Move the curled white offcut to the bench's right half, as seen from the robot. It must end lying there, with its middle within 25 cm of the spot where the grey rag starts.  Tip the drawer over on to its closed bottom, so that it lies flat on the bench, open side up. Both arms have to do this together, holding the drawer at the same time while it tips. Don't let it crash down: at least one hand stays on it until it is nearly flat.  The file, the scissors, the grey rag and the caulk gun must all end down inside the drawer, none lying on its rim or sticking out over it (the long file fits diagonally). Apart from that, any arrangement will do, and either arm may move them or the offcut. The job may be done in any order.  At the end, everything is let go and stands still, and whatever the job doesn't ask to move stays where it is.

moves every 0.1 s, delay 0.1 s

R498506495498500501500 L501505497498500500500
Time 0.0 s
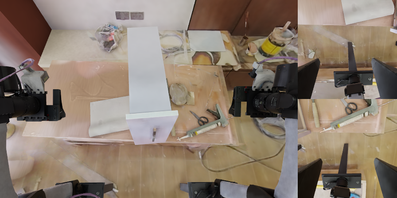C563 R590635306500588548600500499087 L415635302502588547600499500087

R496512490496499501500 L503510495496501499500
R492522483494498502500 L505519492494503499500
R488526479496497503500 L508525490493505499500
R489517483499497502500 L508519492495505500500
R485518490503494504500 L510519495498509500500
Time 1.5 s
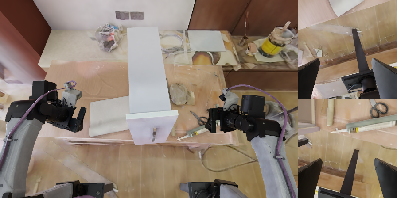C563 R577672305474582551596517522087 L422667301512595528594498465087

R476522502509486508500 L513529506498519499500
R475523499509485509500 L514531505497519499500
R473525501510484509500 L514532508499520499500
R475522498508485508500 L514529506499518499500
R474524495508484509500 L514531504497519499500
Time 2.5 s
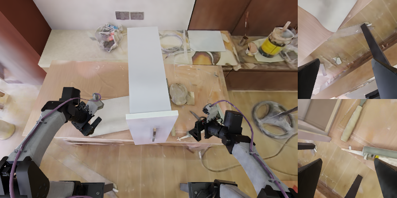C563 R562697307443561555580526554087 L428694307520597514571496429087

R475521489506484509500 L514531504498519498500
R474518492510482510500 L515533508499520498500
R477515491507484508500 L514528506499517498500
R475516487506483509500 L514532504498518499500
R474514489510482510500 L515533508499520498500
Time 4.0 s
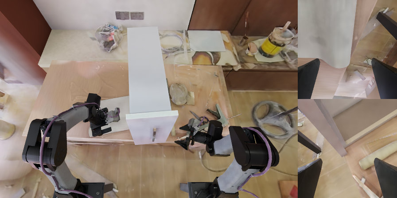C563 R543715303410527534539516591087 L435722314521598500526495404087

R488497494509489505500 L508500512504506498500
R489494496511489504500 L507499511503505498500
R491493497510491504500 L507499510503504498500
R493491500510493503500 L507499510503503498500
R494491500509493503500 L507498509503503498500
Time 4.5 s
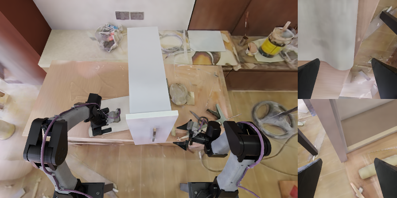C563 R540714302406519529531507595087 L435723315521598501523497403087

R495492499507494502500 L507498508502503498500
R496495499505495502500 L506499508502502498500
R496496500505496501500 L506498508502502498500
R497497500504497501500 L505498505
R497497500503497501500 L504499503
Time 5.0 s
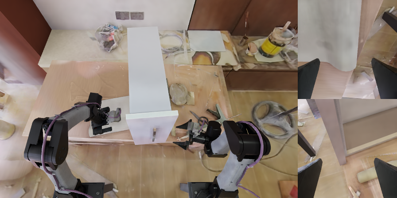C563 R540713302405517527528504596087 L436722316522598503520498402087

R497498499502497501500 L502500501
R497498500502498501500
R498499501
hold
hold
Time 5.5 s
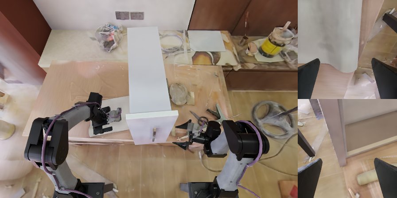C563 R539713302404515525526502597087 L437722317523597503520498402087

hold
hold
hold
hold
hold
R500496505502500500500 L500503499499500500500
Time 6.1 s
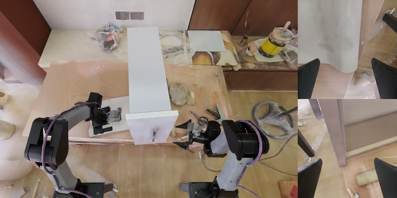C563 R539713302404515525526501597087 L437722317523597503520498402087

R500493510504499499500 L501506498498500500500
R499491512505498499500 L501515494496500501500
R498489513507496499500 L502521491494500501500
R497487511509494499500 L503528490494500501500
R497488508509493499500 L504532492495500501500
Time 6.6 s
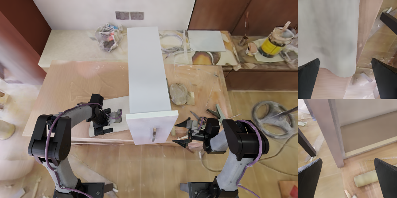C563 R538713305404516522523504597087 L437729315522597498519493402087

R496489506510492499500 L504531496498500500500
R496489506511492500500 L504529497499499500500
R494489507512491500500 L503523499500498500500
R493490506511491500500 L503520497500498500500
R487492499510489500500 L502514497500498500500
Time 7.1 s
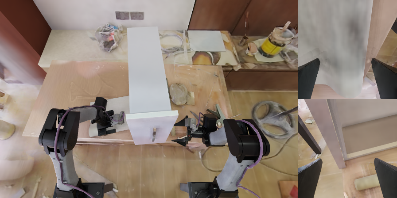C563 R536714305402516512514507599087 L439740319523597501519497402087

R482494492508487500500 L502510496500498500500
R481497483506487501500 L501507494
R483499480505489501500 L501505492499498500500
R490498487505494501500 L500505491
R491499492504496501500 L500504489497499500500
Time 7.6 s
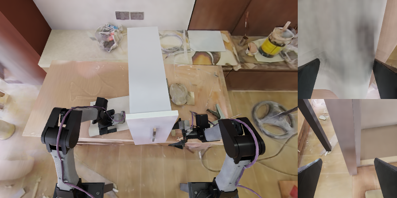C563 R530715298401517498499507600087 L439742321523597506519501402087

R491500493 L500504487496499501500
R488502490497498501500 L500504487496499501500
R487505487492499500500 L500504488496499501500
R487505489491501499500 L499504488497499501500
R489505492491502498500 L499503491
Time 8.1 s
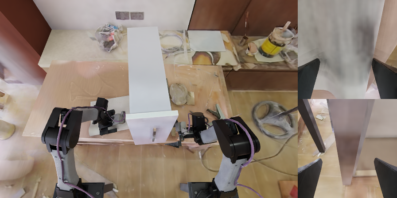C563 R524713299401514495494495600087 L439742320523597504519500402087

R494506492489503497500 L499501494
R498506495490504497500
R499504499494504498500
R499503500496504498500
R500504499495504498500
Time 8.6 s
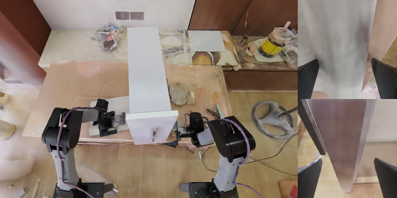C563 R521712300401514496496498600087 L439743318523597503520498402087

R501504499496504498500
R502504500496504498500
R502505498496504498500 L499499501
R503505497496503498500 L499499502
R503506495496503498500 L499499502
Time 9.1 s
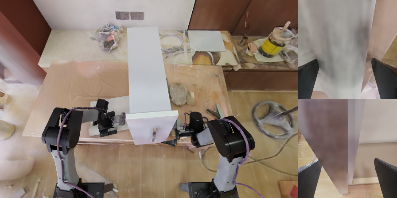C563 R520711302401514498498498600087 L439743318523597503520498402087

R503506495496502498500
R503506495497502498500
R503506495497502498500
R502505496
R501503499
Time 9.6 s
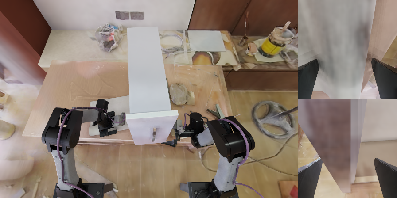C563 R521712301401515499500501600087 L439743318522597503520498402087

R501501500
hold
hold
hold
hold
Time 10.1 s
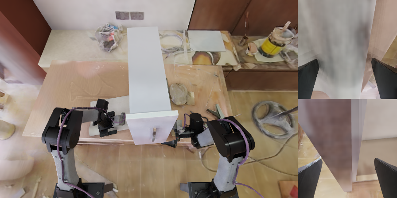C563 R521713301401516500500502600087 L439743318522597503520498402087

R500499500501500500460 L500499501500500499460
R500499500500500500460 L500499501500500499460
R500499500500500500460 L501499502500500499460
R500499501501500501460 L502499502500500499460
R500499501501500501461 L502499502501500499460
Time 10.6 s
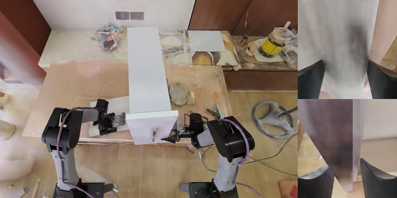C563 R521713300401516500500502600033 L439743318522597503520498402066

R500499500501500501468 L501499502501500499460
R500499500500500500468
R500499500500500500468
L502496503
L502492506502500499490
L503483512505500499490
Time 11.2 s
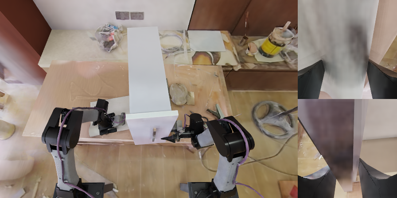C563 R521713300401516500501502600033 L439743318522597503520498402066

L504475516507500498490
L504475517507500498490
L503473515506500499490
L502476510504500499490
L502477508504500499490
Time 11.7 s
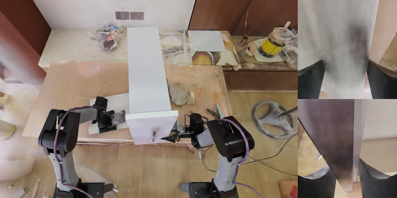C563 R521713300401516500501502600033 L440737320523597505520500402066

L502480510505500499490
L501483507503500499490
L501485503501500500490
L501486501500500500490
L501486504
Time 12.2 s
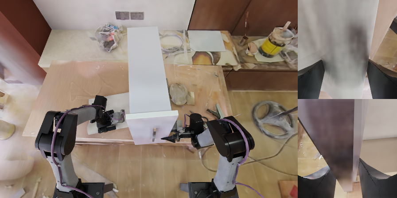C563 R521713300401516500501502600033 L439733318523597503520498402066

L500488505502500500490
L500489503501500500490
L500491504
L501491507
L501491508504500499490
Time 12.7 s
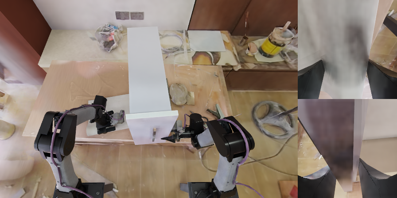C563 R521713300401516500501502600033 L439732317522597500520496402066

L501491508503500499490
L501491507503500499490
L502491508503500499490
L502493507503500500490
L501495505
L500498502
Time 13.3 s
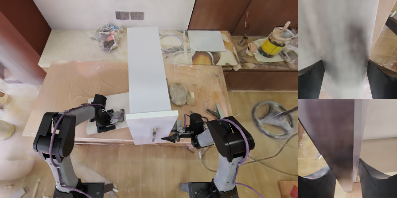C563 R521713300401516500501502600033 L440730319523597503520498402066

hold
hold
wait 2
R498499499500499501490 L494501500500498500490
R497499497 L489501500500496500490
R493498495500497500490 L476502501500492500490
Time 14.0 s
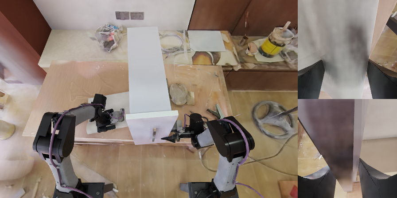C563 R521713300401516500501502600033 L439730319523597503520498402066

R488497492500496500490 L462502502499488500490
R488497493500496501490 L469502500499490500490
R484496491500495501490 L469503501499490500490
R480495490500494501490 L467503502500488500490
R477494489500493502490 L462504504500486500490
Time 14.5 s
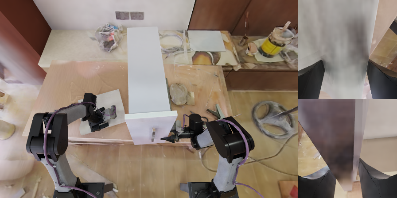C563 R519713300402517501501502600033 L427730320522597506534498406066

R474494489500493502490 L457504506500485500490
R473494490499493502490 L457505508500485500490
R473494491499493503490 L458508506500485500490
R472493493500493503490 L458512502498485500490
R471493494500493504490 L458516500497484499490
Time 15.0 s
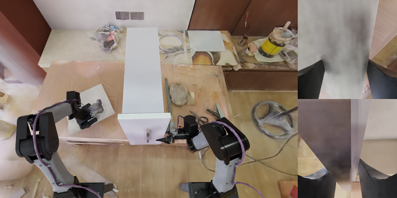C563 R512712298402519500500501600032 L408727325520597516552503415066

R471493496499493504490 L458517500496484499490
R470492497499494504490 L458516499496484499490
R468492498499493504490 L459516499496485499490
R466491499499493504490 L459517499497485499490
R465491499500493504490 L458518499497484499490
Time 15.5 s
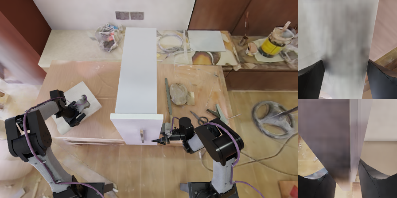C563 R506712297402519499500501600032 L390728328516596521568505427066

R465491500501493505490 L458518498496484499490
R464491500501493505490 L458517499496484498490
R464491499501493505490 L458518498496484499490
R463490498501493505490 L458519498497483499490
R464491498501492505490 L461520496496484498490
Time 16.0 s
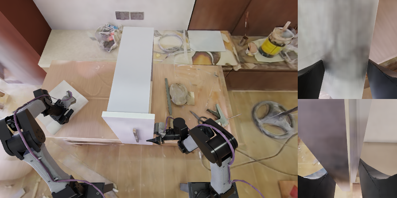C563 R499712297402519501501501600033 L372728331511596526581507442066

R467493498500493504490 L469528490493484496490
R470495499499494504490 L476533486491485495490
R473496500499495504490 L486533484491488495490
R479499500498496503490 L494533484492490496490
R484501501498497502490 L499531485493492497490
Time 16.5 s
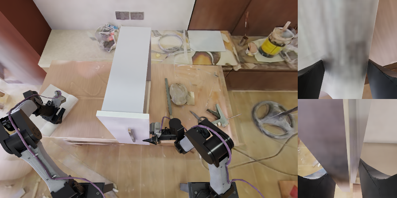C563 R496712297402519501501501600033 L362733329510597523589501455066

R486502502497497502490 L501531486493493497490
R487503502497498502490 L500530486493494497490
R487503502497498502490 L499526488494495498490
R489505502497498502490 L497524492496496499490
R492505502497498502490 L496523494498497500490
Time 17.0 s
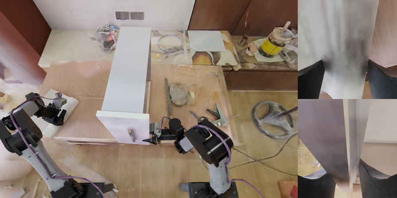C563 R496712297402519501501501600033 L363737328512597520591498459066

R494506502497498502490 L496525495498497500490
R494505501498497502490 L497524494498497499490
R495504500499496502490 L497523493497497499490
R494504500499496502490 L497521493497497499490
R494503500500496502490 L498519493497497499490
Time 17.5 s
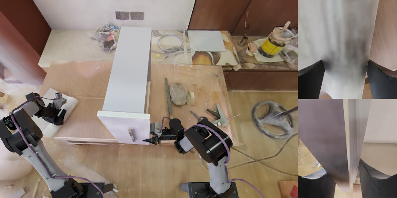C563 R496712298402518501501501600033 L361738329510597522591500459066

R494503500500496502490 L498519493497497499490
R494503500499496502490 L498519492497497499490
R494503500499496502490 L498519492497498499490
R494503500499496502490 L498519492497498499490
R494503500499496502490 L500516492497498499490
R494503500500496502490 L500510495
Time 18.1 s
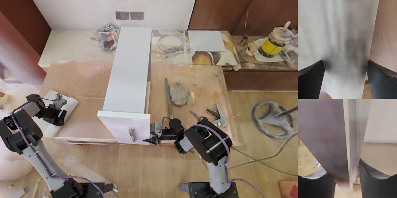C563 R496712298402518501501501600033 L361742328511597520592498461066

R494503500499496502490 L500503498
R494503500499496502490 L501501499
R494503500500496502490 L501501498
R494503500500496502490 L501501498
R493502500500496502490 L501502498
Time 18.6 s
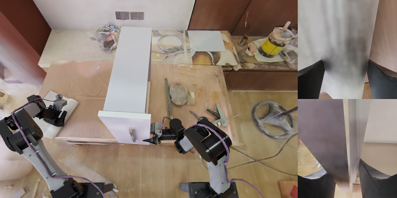C563 R496712298402517500501501600033 L361743328510597520592498462066

R493502500499497501490 L501502498
R493502500499497501490 L501501498
R494502500499497501490 L501501498
R494502500 L501501498
R493502500500497501490 L501501498
R493502500500497501490 L501501498
R493502500 L501501498499500500522
R493502500499497501490 L501501498499500500522
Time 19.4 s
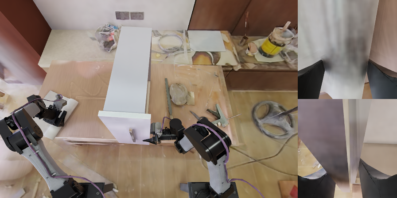C563 R496712298401517500500501600033 L361743328510597521592499462067

R494502500 L501501498499500500519
R494502500 L501501499
R494502500 L502501499
R493502500 L501501499
R493502500499497501490 L502501499
R494502500 L500495502501500500500
R494502500 L498489505502500501500
R493502500 L495472511505500503500
R493502500 L492455516508500504500
R493502500 L500439507506501504500
R493502500 L508426499505501503500
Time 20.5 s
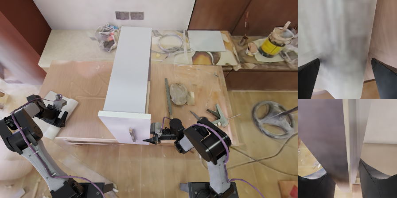C563 R496712298401517500500501600033 L361738327510597520592499462087

R493502500 L519425490505502502500
R493502500 L526432484505503502500
R493502500 L534438481506504503500
R493502500 L539441483509505504500
R494502500 L539439487513506506500
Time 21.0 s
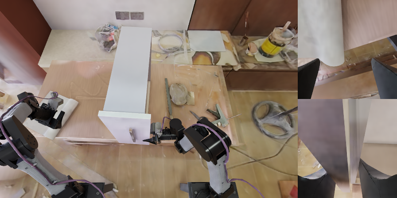C563 R496712298401517500500501600033 L372716316510597521591500459087

R493502500 L537437491515506508500
R493502500 L536436494518506508500
R494502500 L537437494518506508500
R494502500 L538438493518505507500
R493502500 L540438492517506507500
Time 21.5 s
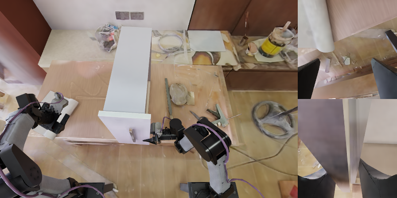C563 R496712298401517500500501600033 L387693311502592538587517453087

R493502500 L542440488516506506500
R494502500 L543442485515505505500
R494502500 L543444482514505504500
R493502500 L544446481512505503500
R493502500 L546448479511506503500
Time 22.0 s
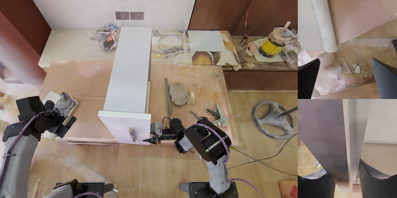C563 R496712298401517500500501600033 L406671305501585553580531449087

R494502500 L546447480512506502500
R494502500 L547444481513507502500
R493502500 L548442481514507501500
R493502500 L543450483512506500500
R493502500 L537458485510503499500
